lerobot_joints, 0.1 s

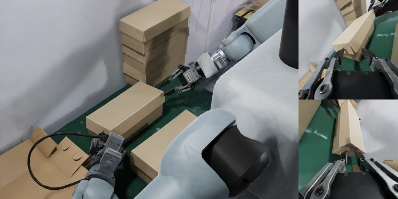R joints -133 -24 54 109 13 17 11, 456 -160 82, 51 71 -50, 69 2 73, 24. L joints 43 -19 35 -115 -25 -9 -5, 427 88 76, 63 -71 -32, -77 -50 -40, 54. Camera -171 561 888, 51 -55 -66, -73 -68 0
{"right_j1.pos": -132.7, "right_j2.pos": -23.8, "right_j3.pos": 54.2, "right_j4.pos": 108.8, "right_j5.pos": 13.5, "right_j6.pos": 17.1, "right_j7.pos": 11.4, "right_grip.pos": 24, "left_j1.pos": 43.0, "left_j2.pos": -18.8, "left_j3.pos": 34.9, "left_j4.pos": -114.7, "left_j5.pos": -24.8, "left_j6.pos": -8.5, "left_j7.pos": -5.2, "left_grip.pos": 54}

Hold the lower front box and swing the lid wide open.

{"right_j1.pos": -126.2, "right_j2.pos": -24.7, "right_j3.pos": 54.2, "right_j4.pos": 108.6, "right_j5.pos": 25.7, "right_j6.pos": 19.0, "right_j7.pos": -2.7, "right_grip.pos": 23, "left_j1.pos": 42.2, "left_j2.pos": -17.7, "left_j3.pos": 34.1, "left_j4.pos": -116.5, "left_j5.pos": -26.0, "left_j6.pos": -7.9, "left_j7.pos": -4.4, "left_grip.pos": 53}
